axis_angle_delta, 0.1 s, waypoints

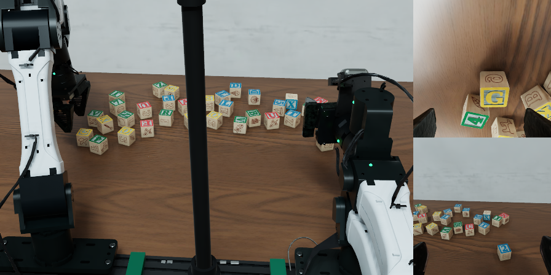R 240 -221 219, 99 15 -3, 15 -99 2, 94. L 382 321 73, -3 -13 -99, 99 -13 -2, 73. Camera -615 -44 695, 83 5 -55, 7 -100 0

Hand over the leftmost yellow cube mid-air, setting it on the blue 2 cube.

left position: 1.2 0.3 -0.1; rotation: -0.69 0.05 0.72 3.5; gripper: 7.1
